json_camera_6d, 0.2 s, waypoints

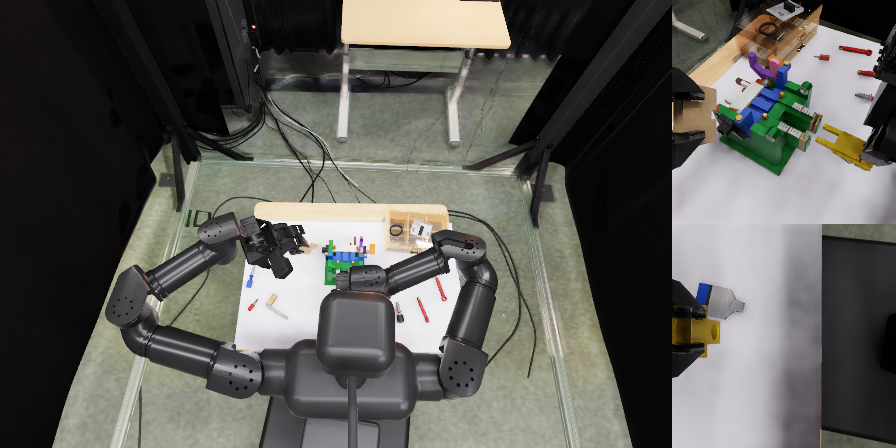R 28 283 1230, 0 46 89, -100 -3 1, 18. L -105 71 1181, 56 22 80, -72 61 34, 23. Camera 1337, 1 -46 -89
{"right": {"position": [0.028, 0.283, 1.230], "rotation": [-0.027, 0.888, -0.459, -1.000, -0.026, 0.009], "gripper": 0.018}, "left": {"position": [-0.105, 0.071, 1.181], "rotation": [0.411, 0.766, -0.494, -0.720, 0.605, 0.340], "gripper": 0.023}}

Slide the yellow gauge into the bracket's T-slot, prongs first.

{"right": {"position": [0.028, 0.278, 1.233], "rotation": [-0.032, 0.887, -0.460, -0.999, -0.034, 0.004], "gripper": 0.000}, "left": {"position": [-0.105, 0.071, 1.181], "rotation": [0.410, 0.767, -0.494, -0.721, 0.604, 0.340], "gripper": 0.000}}
